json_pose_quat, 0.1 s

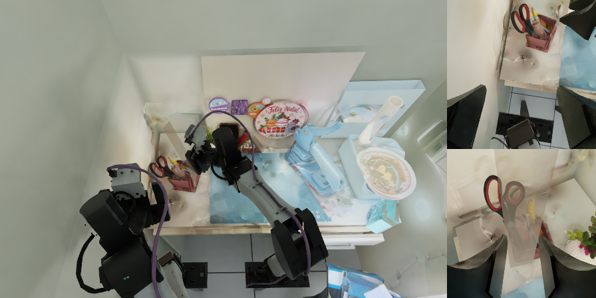R 338 122 221, 36 87 -33, 91 -40 -6, 38. L 141 205 352, 82 13 -56, 15 -99 0, 87. Camera -84 -14 985, 51 2 -86, -1 -100 -2
{"right": {"position": [0.338, 0.122, 0.221], "rotation": [0.335, -0.693, -0.432, -0.470], "gripper": 0.038}, "left": {"position": [0.141, 0.205, 0.352], "rotation": [0.036, -0.881, -0.066, -0.467], "gripper": 0.087}}

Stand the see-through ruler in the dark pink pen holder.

{"right": {"position": [0.364, 0.161, 0.244], "rotation": [0.327, -0.675, -0.416, -0.515], "gripper": 0.000}, "left": {"rotation": [0.036, -0.881, -0.065, -0.467]}}
